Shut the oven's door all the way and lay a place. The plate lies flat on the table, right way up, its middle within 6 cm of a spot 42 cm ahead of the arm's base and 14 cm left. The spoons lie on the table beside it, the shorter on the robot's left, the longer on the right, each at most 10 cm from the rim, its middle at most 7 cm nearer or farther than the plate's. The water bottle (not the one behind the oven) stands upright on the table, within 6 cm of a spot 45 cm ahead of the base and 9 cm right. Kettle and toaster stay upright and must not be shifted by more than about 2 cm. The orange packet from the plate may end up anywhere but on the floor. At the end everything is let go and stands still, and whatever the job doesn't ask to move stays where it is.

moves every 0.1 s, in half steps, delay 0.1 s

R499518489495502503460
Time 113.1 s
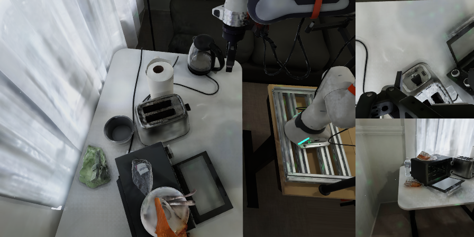C563 R550677393505596474483475405088e661604372

R500538479493506504460
R498562464488508507460
R498578454483512510460
R499576452482512512460
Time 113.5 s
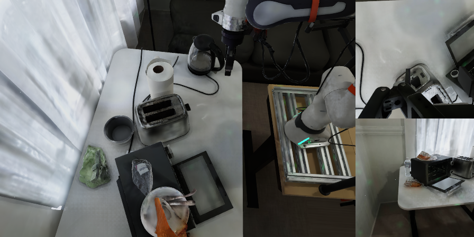C563 R550683391504595471481472406062e661604372

R501576451480512513460
R502574449479512515460
R503576445479512515460
R505552458484508514470
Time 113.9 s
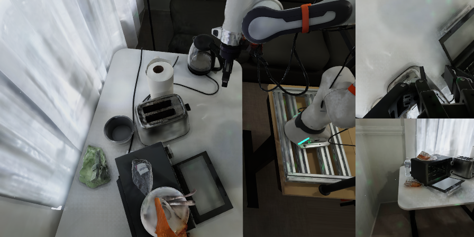C563 R549695385499593462476463410026e661604372

R505554458484508514478
R504556457483510516487
R501566451481512516500
R504550462486508513500
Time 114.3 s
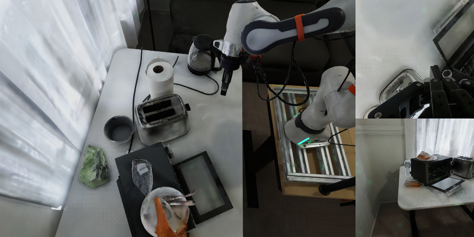C563 R549705379493589455473455415000e661604373

R502554461486508513500
R499560460484510514500
R496572455481512516500
R498558468487508511500
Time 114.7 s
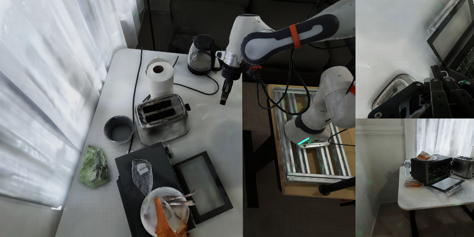C563 R549714372486585449471447420000e661604373

R498564468487508511500
R493566467487510511500
R490578460484512512500
R495564472489508509500
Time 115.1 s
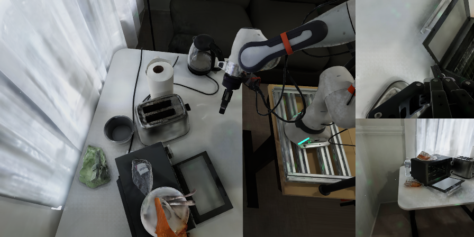C563 R549724366480580443470439426000e657604374

R495568472489508509500
R493570471487510511500
R491580464486512513500
R494566478491508510500
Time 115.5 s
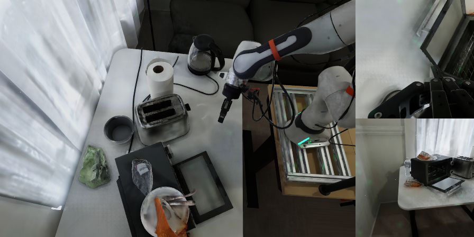C563 R549733360474574437469432433000e649604373

R494572476492508508500
R491574473489510509500
R490578468487512511500
R495566474490508508500
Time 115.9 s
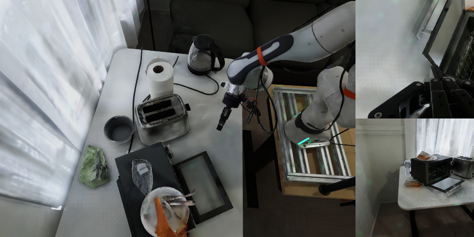C563 R549743355468568434469427439000e639606372

R495562474490506508500
R490550475490506508500
R486544475489506509500
R486540477492504508500
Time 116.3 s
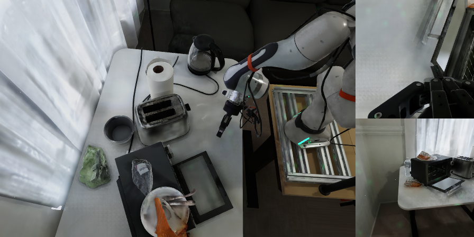C563 R550752351463564432468423445000e628609371

R484534481494504507500
R485524486496502505500
R485520487496502505500
R485516487496502507500
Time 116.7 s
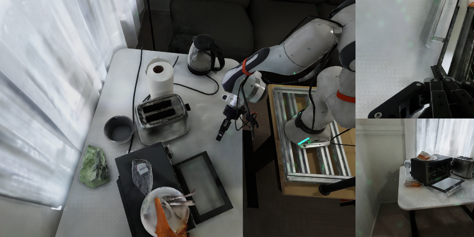C563 R550758349461561431468421448000e622612370

R485516487496502507500
R487516488494502507500
R489518489495502505500
R488514490496502505500
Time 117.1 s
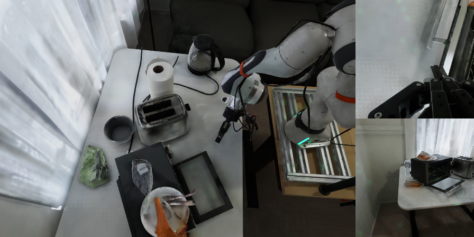C563 R549760347460559430469419450000e619613369

R487510494
R488504497
R488500499
R488498499
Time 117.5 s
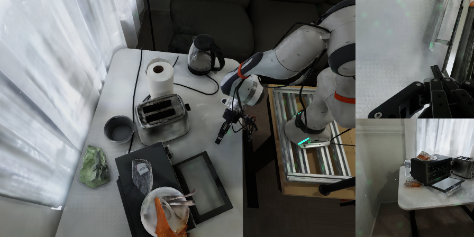C563 R549762347459559430469419450000e617614369

R488498499
R490498499
R494500498
hold
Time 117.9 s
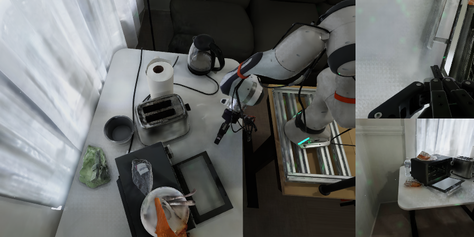C563 R548761346458558430470418451000e616615369

hold
hold
hold
hold
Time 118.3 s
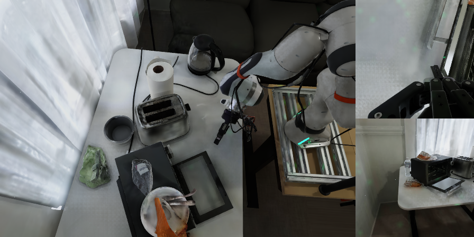C563 R548761346458558430470418451000e616615369

hold
hold
hold
R494512490
R486524482
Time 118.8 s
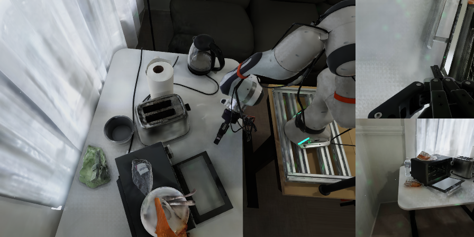C563 R548761346458557430470418451000e615615369

R477540471
R469556462
R468554458
R468548458
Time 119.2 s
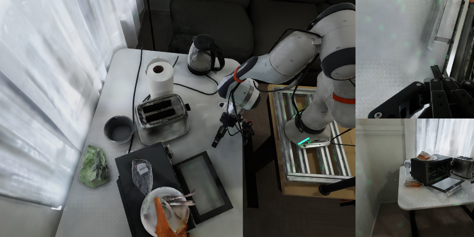C563 R545765342457557430470418452000e611618367

R471534457
R471522457
R471514461
R475510464
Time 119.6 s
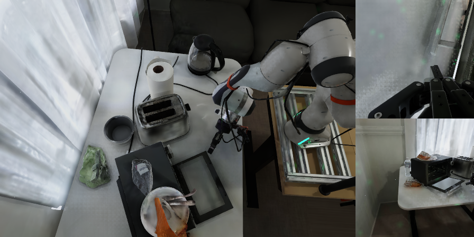C563 R540769336457556429471417452000e606622365

R484510477
R492510490505500495500
R495488496505502495500
R494468498505502495500
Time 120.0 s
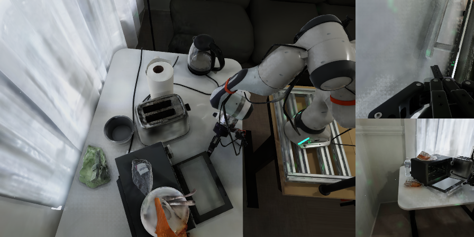C563 R538770333457555428472417453000e605623363

R489442495505502495500
R486416492504502495500
R471382484
R456356478
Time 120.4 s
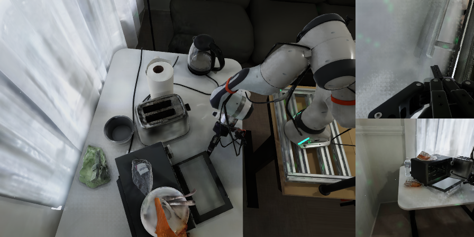C563 R537767333458557430470418451000e607621363

R440346471
R431346464
R420360459
R412376457
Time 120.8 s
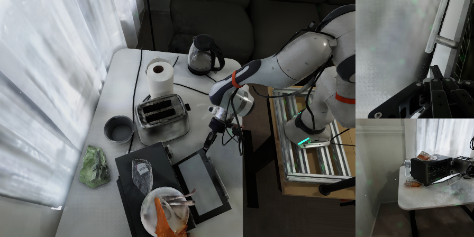C563 R529750330457556429471417452000e617614363

R412402457
R412422457
R432446467
R434464469
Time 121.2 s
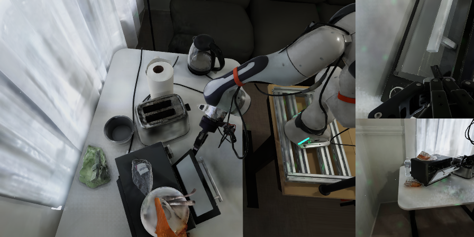C563 R517737324457555429471417452000e621612362

R433478471505500495500
R429488470505500495500
R429496470505502495500
R442502476505502495500
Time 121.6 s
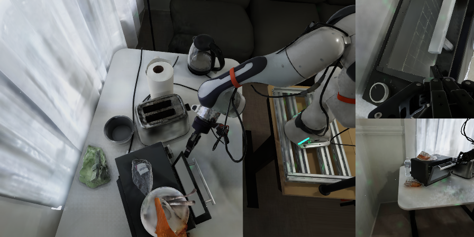C563 R509732321457555428472416453000e619613361

R450508478506502493500
R457510482506502493500
R463510485506502493500
R466510487508502494500
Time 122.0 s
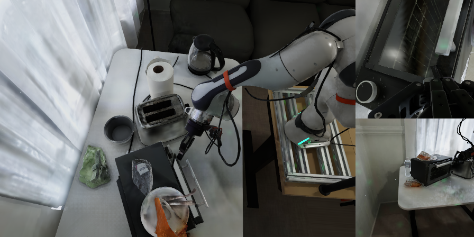C563 R502732318457554428472416454000e615615360

R470510488508502494500
R476508489508500494500
R476508489508500494500
R476506489506502493500
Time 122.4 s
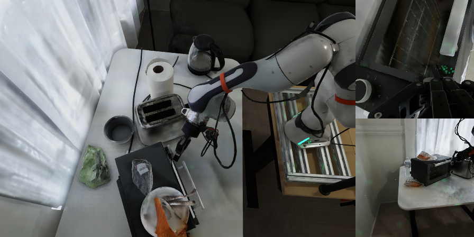C563 R499732317457554428472416453000e613617359

R478506490506502493500
R484506491506502493500
R490506493508502494500
R493506496508502494500
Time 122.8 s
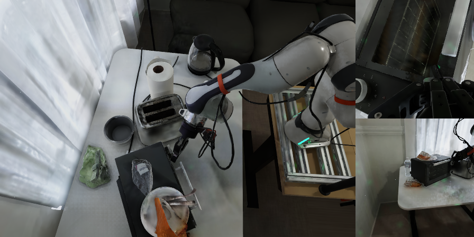C563 R497732316457554428472416454000e612618358

R495506496508502494500
R495504495505500495500
R497504497
R496500499
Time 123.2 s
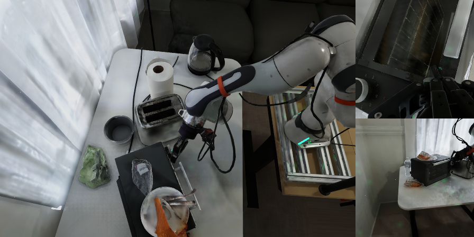C563 R497733315458557430470418451000e612618358

R494500500
R494500500
R505486505
R514472510
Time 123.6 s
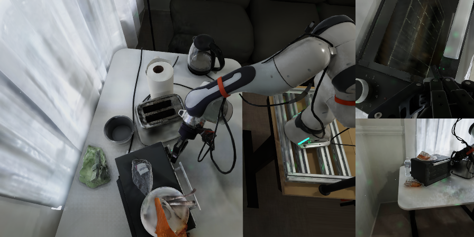C563 R497733315458558430470418451000e612618358

R520446510500498500526
R526424509500494500526
R530406483499486502523
R531396455498480501515
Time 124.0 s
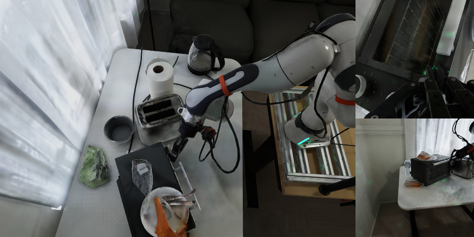C563 R497729316460559430470419449015e614617358

R531426426496480501506
R530462413494482498500
R529496417494486498500
R524510442497490497500
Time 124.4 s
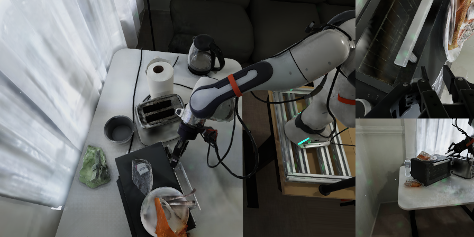C563 R498718306465558427476419447026e618614358

R516514457497492497500
R508512465
R505512466
R505510466498498499500
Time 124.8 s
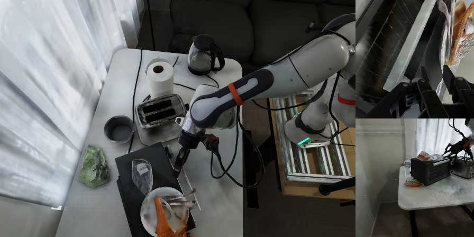C563 R500720298469558425477419446026e617615355

R504508470
R503506480
R502504484498500501500
R502504484
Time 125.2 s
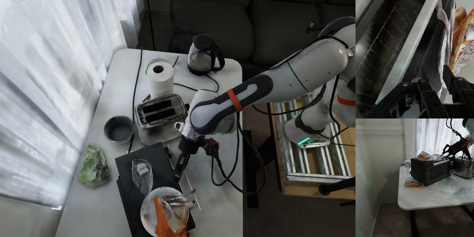C563 R501721294470559425478419445026e616616354

R502504484
R503504480
R502504484
R503502488
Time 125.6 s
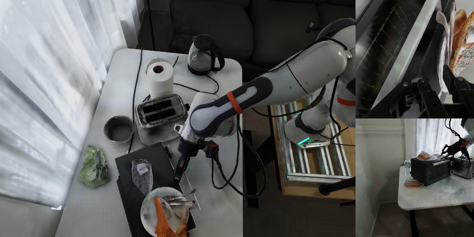C563 R501721291471559425478419445026e615616353

R502502494
hold
hold
hold
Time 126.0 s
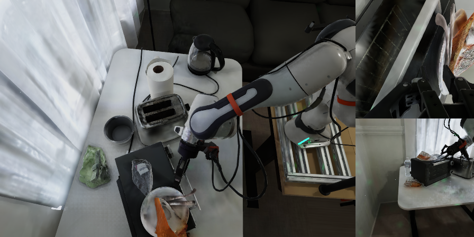C563 R501722290471559425478419445026e615617353

hold
R503500503
R505500504
R505500505
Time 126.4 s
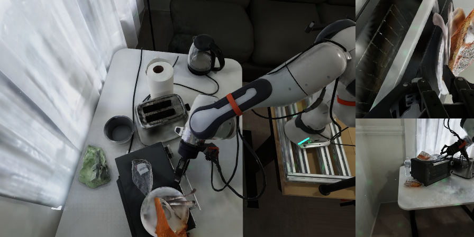C563 R500722290469558424477418447026e615617353

R505500505
R505500505
R505500504
R505500504
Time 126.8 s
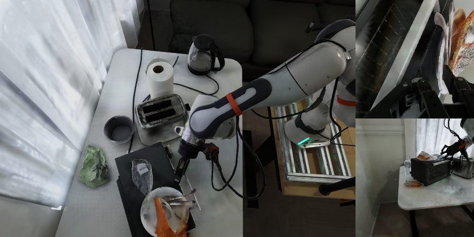C563 R500722290469558424478418447026e615617353

R505500504
R505500504
R500502494
R494502484
R490502475
R486504467
R483504472
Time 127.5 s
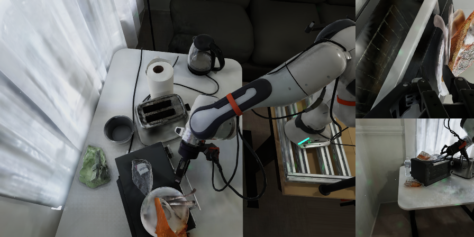C563 R501722289470557424479418447026e615617353

R477504471
R473504472
R471504471
R471504469
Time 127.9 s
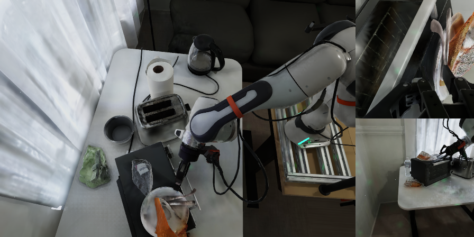C563 R501722287470557424479418446026e615617352

R472504467
R472504467
R475504470
R475502477
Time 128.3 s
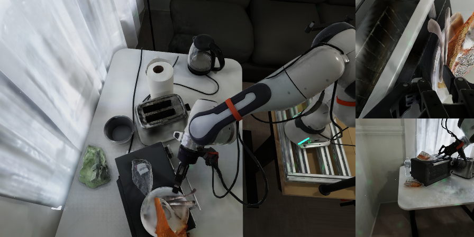C563 R500722285470557424480418446026e614618352

R476502481
R478500483
R480500484
R480500484
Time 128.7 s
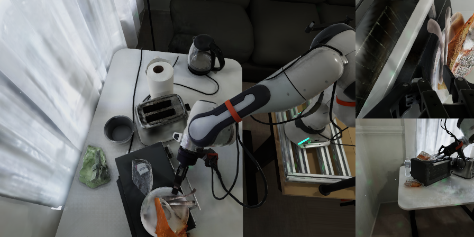C563 R499722284470557424480418446026e613618351

R481500484
R486500490
R493502496
R497500503
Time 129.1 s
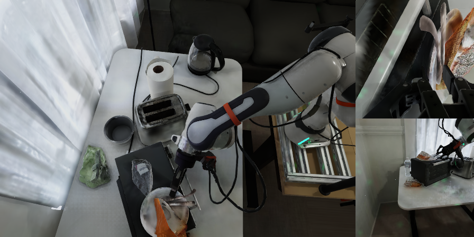C563 R497722281469557424478418447026e612619350

R499500504
R503500505
R503500503
R504500501
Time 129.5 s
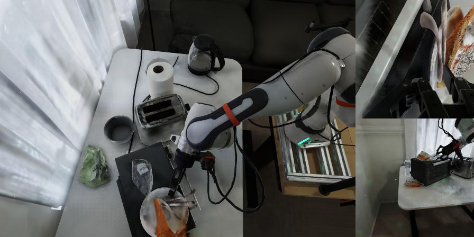C563 R496722282469558424478418447026e611620350

R504500499
R504498499
R504498499
R504500499
R504500501
R504500501
R504500501
R504500501
R504500501
R504500501
R504500501
R504500501500498500474
R504500501500498500474
R504498501500498500477
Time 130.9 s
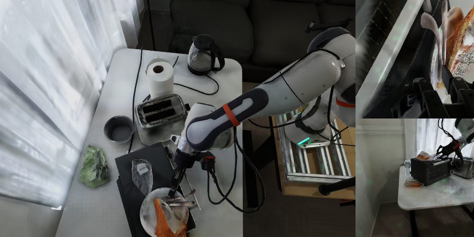C563 R497723282469558424478418447019e611620349

R502496501500498500486
R502496501500498500493
R502496501500498500494
R502496501500498500495
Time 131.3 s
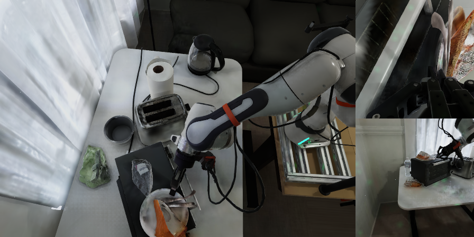C563 R497723282470558424478418447006e611620349

R500496500
R500496500
hold
hold
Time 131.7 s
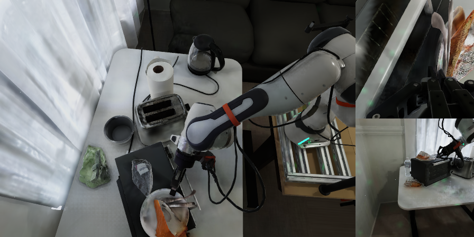C563 R497723282470558424479419446006e612620350

R499480502496500501495
R501464504493500502495
R500454506491502504495
R502450507489502503495
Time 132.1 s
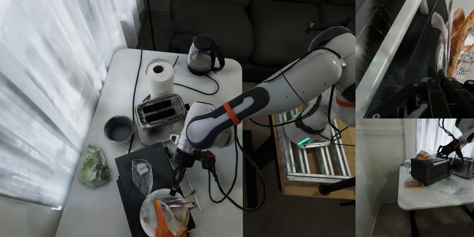C563 R497720282470557423479418447006e612619350

R504464507491502502495
R505480505494502500495
R503494503
hold
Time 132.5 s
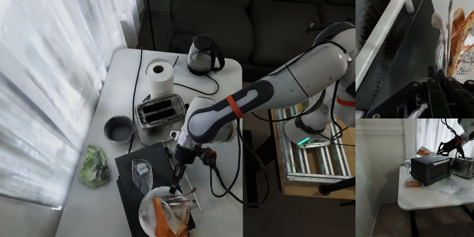C563 R497715283470554422481416449006e614617352

hold
hold
hold
hold
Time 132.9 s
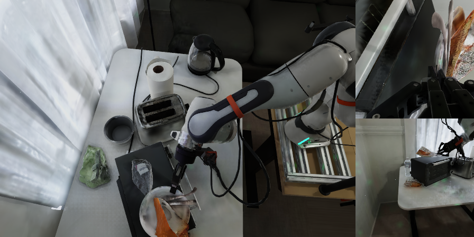C563 R497715283470554422480416450006e614617352

hold
hold
hold
hold
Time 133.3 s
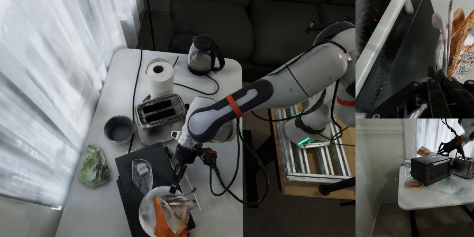C563 R497715283469553421479415451006e615617352

hold
R517488505
R534476513
R557466528
R574458539
R577458544
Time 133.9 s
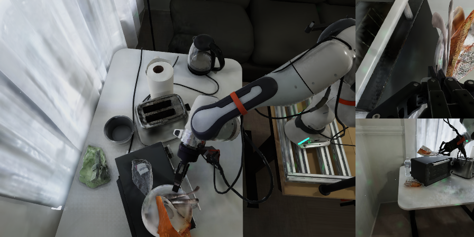C563 R501713284469553421479415451006e618615353

R579470559
R576482571
R573494580
R555500563
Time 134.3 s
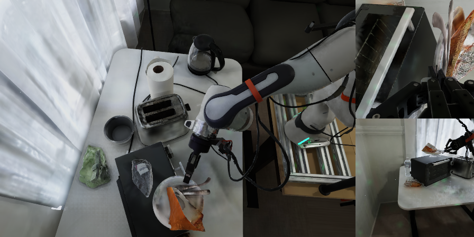C563 R510708292468553421480415452006e628610358

R553502564
R554504569
R557506578
R546504565
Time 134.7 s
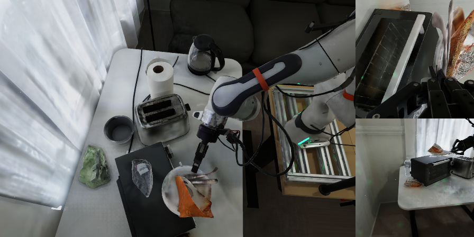C563 R518709301468552421479415452006e634607362

R548502567
R552502568
R557504578
R547502563
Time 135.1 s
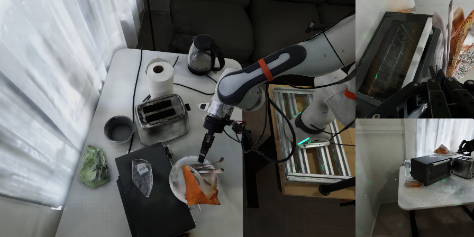C563 R524710311468552421479415452006e640606365

R548502567
R551502570
R557504580
R544502564
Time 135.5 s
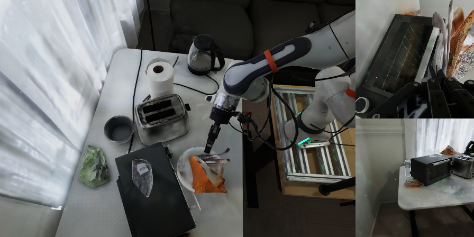C563 R530711320468552421479415452006e645605368

R546508565
R548514567
R554522575
R539518561
